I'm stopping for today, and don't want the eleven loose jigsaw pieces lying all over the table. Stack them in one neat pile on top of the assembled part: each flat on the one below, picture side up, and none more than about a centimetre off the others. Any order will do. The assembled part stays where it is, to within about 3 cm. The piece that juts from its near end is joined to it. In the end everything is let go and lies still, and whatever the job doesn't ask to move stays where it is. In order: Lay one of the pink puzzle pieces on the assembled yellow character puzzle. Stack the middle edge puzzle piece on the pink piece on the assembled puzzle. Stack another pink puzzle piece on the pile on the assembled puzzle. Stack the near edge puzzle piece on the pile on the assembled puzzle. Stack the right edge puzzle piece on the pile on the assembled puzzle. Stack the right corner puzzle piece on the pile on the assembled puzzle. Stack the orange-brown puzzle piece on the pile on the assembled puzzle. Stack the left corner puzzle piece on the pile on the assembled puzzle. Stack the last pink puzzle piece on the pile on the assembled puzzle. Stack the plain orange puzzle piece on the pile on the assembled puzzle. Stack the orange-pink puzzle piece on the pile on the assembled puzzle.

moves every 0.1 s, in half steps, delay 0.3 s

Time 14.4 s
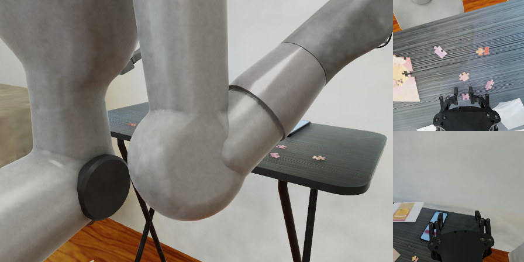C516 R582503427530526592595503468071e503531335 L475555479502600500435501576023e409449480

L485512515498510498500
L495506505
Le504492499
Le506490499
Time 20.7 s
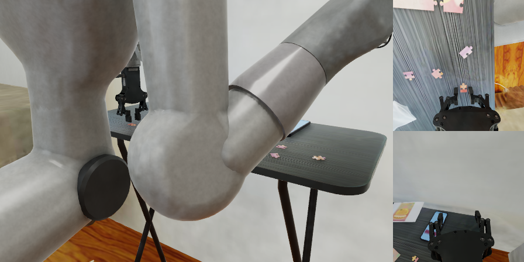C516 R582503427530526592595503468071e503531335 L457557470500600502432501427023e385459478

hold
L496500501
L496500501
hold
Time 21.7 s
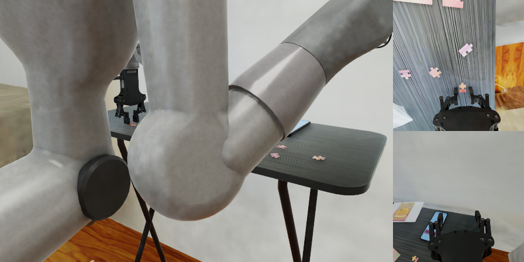C516 R582503427530526592595503468071e503531335 L456559471500600501433501426023e384460478

L502506498500502500494
L500506498500500500487
L500506500500500500490
L500496500502500500494
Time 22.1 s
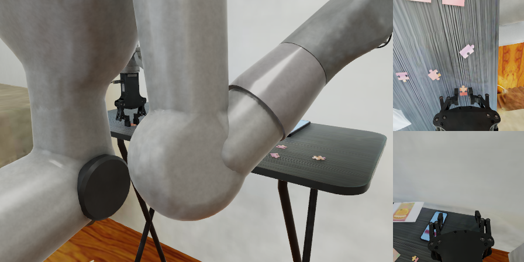C516 R582503427530526592595503468071e503531335 L456561471500600501433501426020e384462478

L500486500
L502488500
L502494502
L500498500500502498504
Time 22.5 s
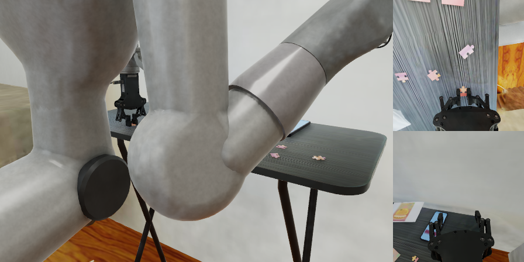C516 R582503427530526592595503468071e503531335 L456560470500600501433501426013e384462478

hold
hold
L515490493500508500500
L529480484500518500500
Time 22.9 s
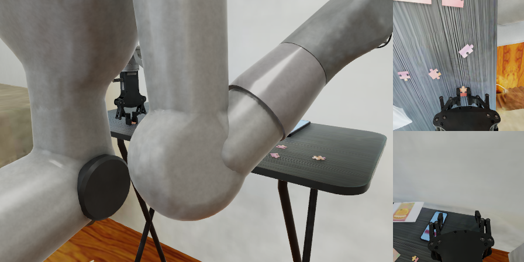C516 R582503427530526592595503468071e503531335 L456559470500600501433501426013e384461478

L559476469500528500500
L581478456500532500500
L600484448500536498500
L605490443500536498500
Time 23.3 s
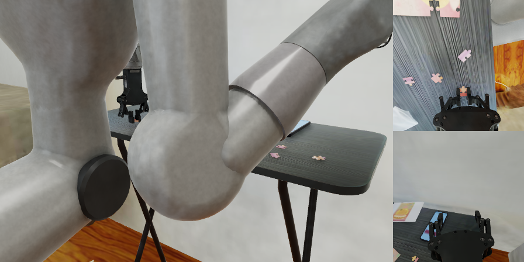C516 R582503427530526592595503468071e503531335 L460557468500600501427501432013e389460479

L606496441500536500500
L606500439500534500500
L599506444500534500500
L591510446500536500500
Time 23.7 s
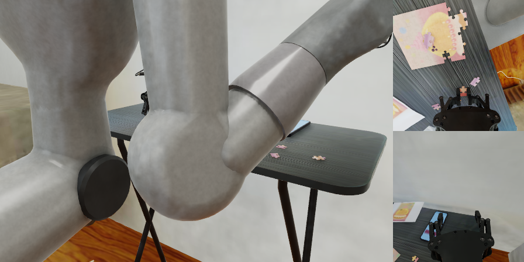C516 R582503427530526592595503468071e503531335 L479554458501600501412501452013e409458481

L569516459500530500500
L553520468498524500500
L527520484498514500500
L511518492500508500500
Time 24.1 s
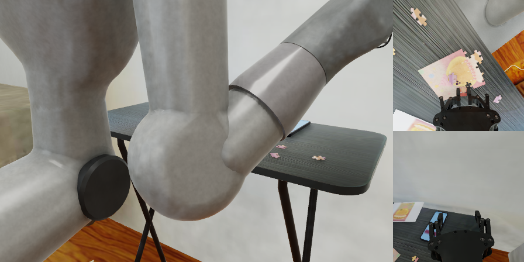C516 R582503427530526592595503468071e503531335 L498555447501600501403501474013e430459477

L504510497
L502504498
hold
hold
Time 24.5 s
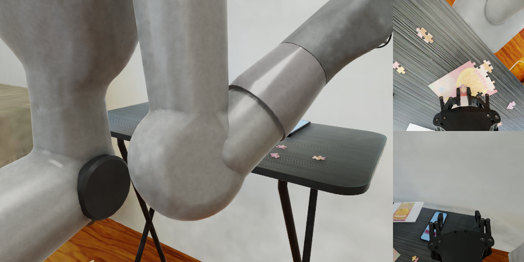C516 R582503427530526592595503468071e503531335 L503558444501600501401501483013e437461474

L500502500500502500514
L500500500500502500510
L499490504500490500513
L496480509500478500507
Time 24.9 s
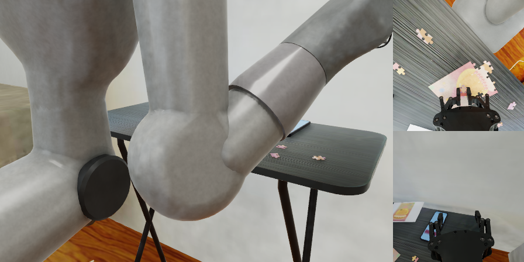C516 R582503427530526592595503468071e503531335 L503559443501600501401501484014e437461474

L480474541500466498505
L466472571500458498500
L453482606500454500500e424482526
L446490620500456500500e421484521
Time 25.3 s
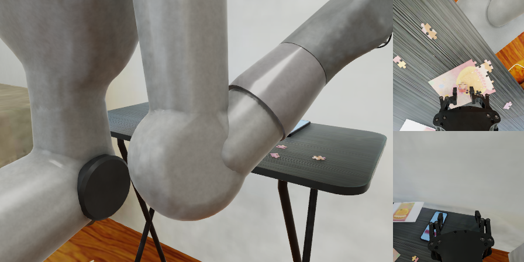C516 R582503427530526592595503468071e503531335 L502557445500600501404501474028e435460475

L442502625502456500500
L444508614500454500500
L457512585500460500500
L467516564500468500500
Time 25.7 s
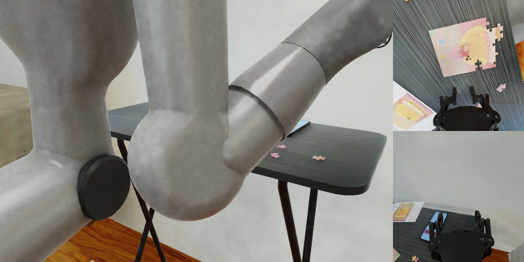C516 R582503427530526592595503468071e503531335 L493554466501600501416501445029e421459479

L481514535498480500500
L488512523500488500500
L497506507
hold
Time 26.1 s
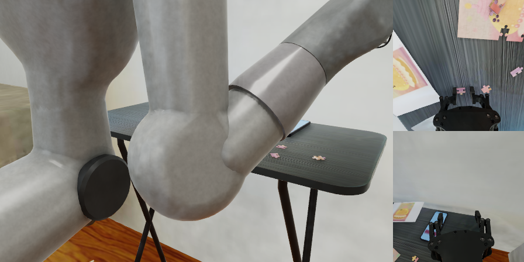C516 R582503427530526592595503468071e503531335 L485556482500600501433501426029e412460481

hold
hold
L500508500
L502518500
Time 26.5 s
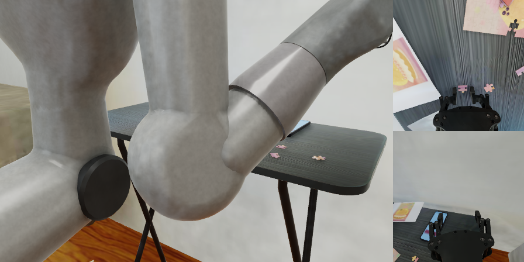C516 R582503427530526592595503468071e503531335 L484557484500600501435501424029e411461481

L502518500
L502514498
L502508498500500500493
L502506498500500500493
L500506498500502500485
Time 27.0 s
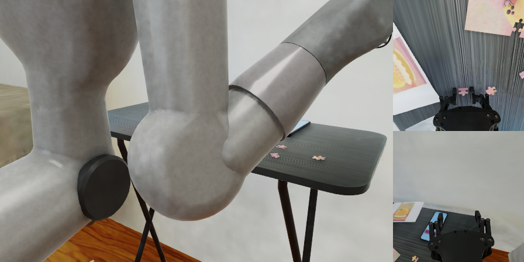C516 R582503427530526592595503468071e503531335 L484560484500600501436501424029e412463481

L500504498500502500488
L498496500500500500493
L498486500500500500495
L500486500500500500494
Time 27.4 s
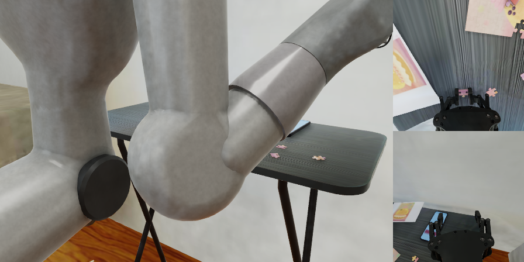C516 R582503427530526592595503468071e503531335 L485561484501600501436501424019e412463481

L500492502500500500495
L500498500498500500505
hold
hold
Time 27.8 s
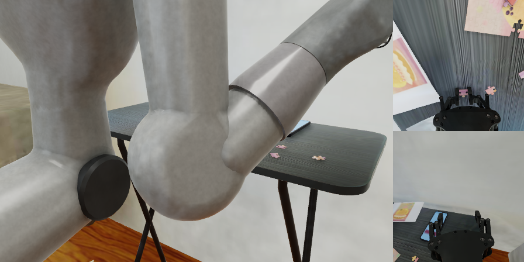C516 R582503427530526592595503468071e503531335 L484559484501600501435501424018e411462481

L507486484500512500500
L514472470500524500500
L530470440500536500500
L542476416502542500500
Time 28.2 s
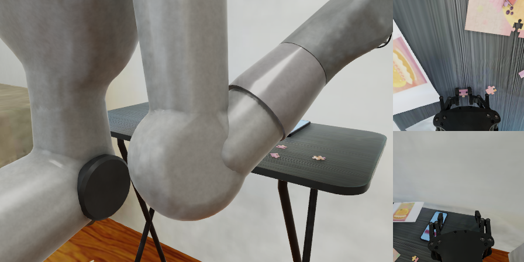C516 R582503427530526592595503468071e503531335 L484559484500600501435501424018e412462481

L549486394500544500500
L552490389500544500500
L553498393500546500500
L550504398500546500500
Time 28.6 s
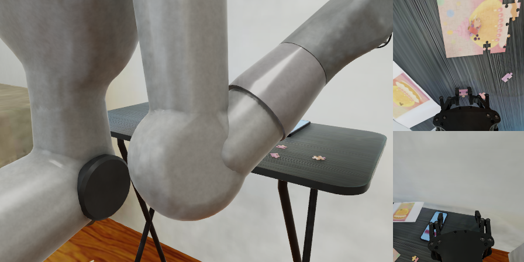C516 R582503427530526592595503468071e503531335 L491554470501600501418501443018e418458480

L536514421500538500500
L525520444500532500500
L512522471500520500500
L507520484500510500500
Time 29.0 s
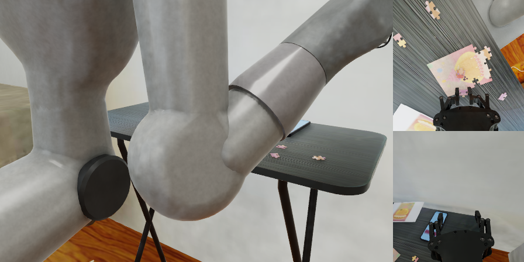C516 R582503427530526592595503468071e503531335 L501554449501600501404501471018e432458476

L504512497
L502504500
hold
hold
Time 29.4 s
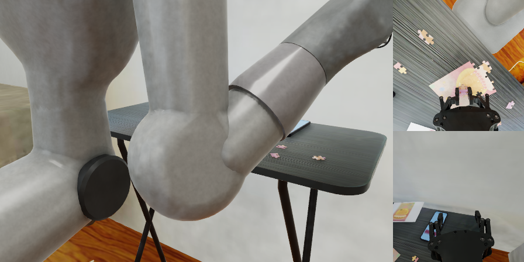C516 R582503427530526592595503468071e503531335 L503558443501600500401501483018e437459474

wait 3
L500500500500502500514
L500500500500502500512
L496492503500484500508
L495484503500468500500
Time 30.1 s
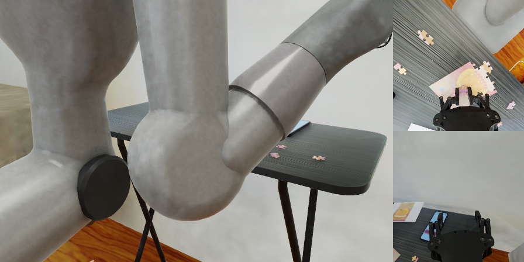C516 R582503427530526592595503468071e503531335 L503558443501600500401501484019e437460474

L478476521500454500500
L463474536500444500500
L444482557500440500500
L432490565498440498500
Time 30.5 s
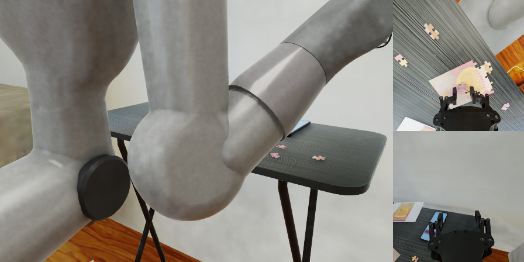C516 R582503427530526592595503468071e503531335 L502556444501600501405501469029e435460475

L427498571498438498500
L427502569498438500500
L431508561498440500500
L437514558500440498500
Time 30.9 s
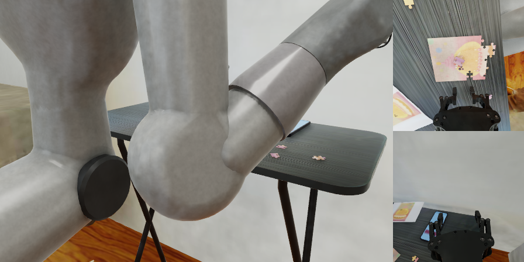C516 R582503427530526592595503468071e503531335 L491553457500600502427501432029e420462479

L447512558504448501500
L457512548502454502500e469472498
L476510530502472500500
L489510517502486500500
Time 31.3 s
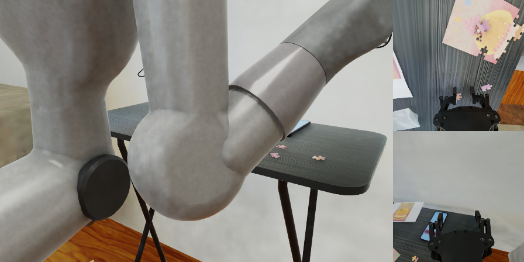C516 R582503427530526592595503468071e503531335 L478555468500600500462500408029e406462481

L495506503500494500500e502492500
Le504486499
L501496506
hold
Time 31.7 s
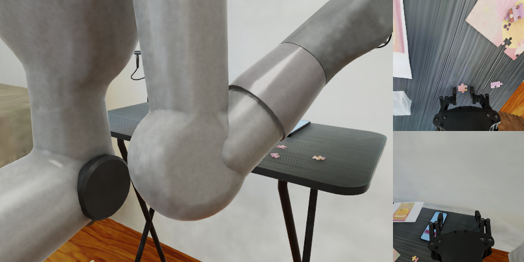C516 R582503427530526592595503468071e503531335 L474557473500600501479501402029e402460481

hold
L504508499
L506516499
L502518500
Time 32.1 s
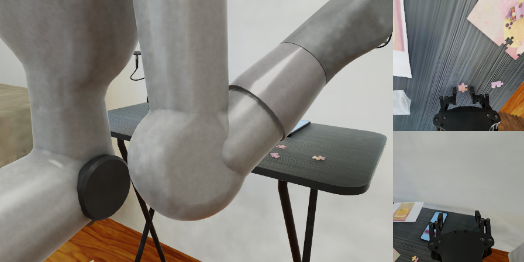C516 R582503427530526592595503468071e503531335 L473557474500600501480501402029e402458481

L498516500e520474500
L498510500500500500493e524462499
L497504505502502502493
L497504505502500502485
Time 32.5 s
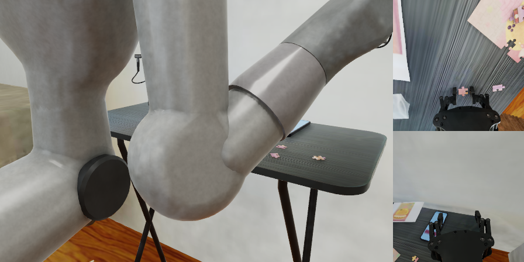C516 R582503427530526592595503468071e503531335 L474560473500600501480501402029e404459481

L497504505500500502488
L496496503500500500493e515464495
L496486501500500500495e517454492
L497486505502500502495
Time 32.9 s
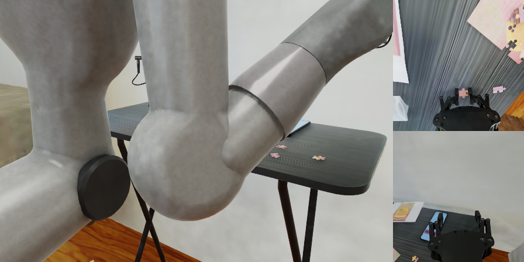C516 R582503427530526592595503468071e503531335 L474561473500600501479501402019e407454481

L503494504500500500494
L500500500500500500504
hold
hold
